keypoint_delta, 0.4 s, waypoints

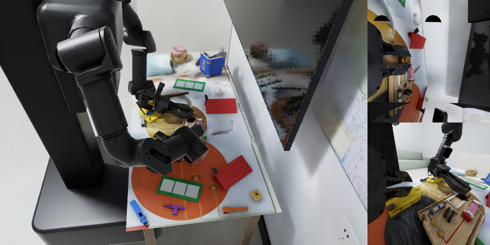R -121 972 860, -56 47 69, 40 87 -27, 17. L 33 980 1028, 95 29 -15, -15 0 -99, 25. Camera 1032, 0 71 70, 100 0 0

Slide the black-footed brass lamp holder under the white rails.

R500500500 L497502491504498524496498475
